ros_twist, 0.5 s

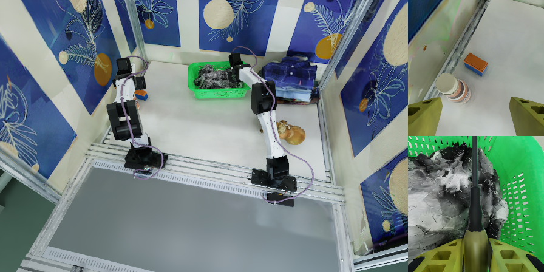R 599 -61 89, 68 1 -73, 23 -95 20, 21. L 306 443 205, 67 28 -69, 39 -92 0, 64. Camera -502 -85 981, 58 12 -81, 20 -98 0

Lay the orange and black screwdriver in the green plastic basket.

right_twist: {linear: {x: -0.001, y: 0.001, z: -0.001}, angular: {x: 0.00, y: 0.01, z: 0.00}}
right_gripper: {position: 0.000}
left_twist: {linear: {x: 0.000, y: 0.000, z: 0.000}, angular: {x: 0.00, y: 0.00, z: 0.00}}
left_gripper: {position: 0.065}
